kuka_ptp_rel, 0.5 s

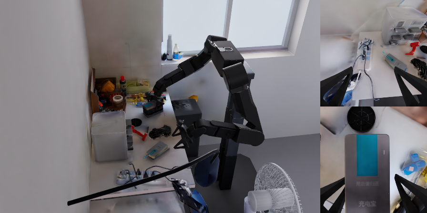R joints -12 44 35 -83 -42 8 47, 398 -312 56, 37 19 -91, 48 -88 2, 99. L joints -19 -15 14 124 21 -4 -52, 330 297 229, 83 -4 -56, -4 -100 1, 99. Camera 551 1565 1337, -9 -82 -56, -99 11 0

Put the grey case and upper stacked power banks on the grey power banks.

R: PTP_REL {A1 0.02, A2 -0.05, A3 0.04, A4 0.04, A5 -0.01, A6 0.02, A7 -0.08}
R: GRIP(99.8)
L: GRIP(99.2)
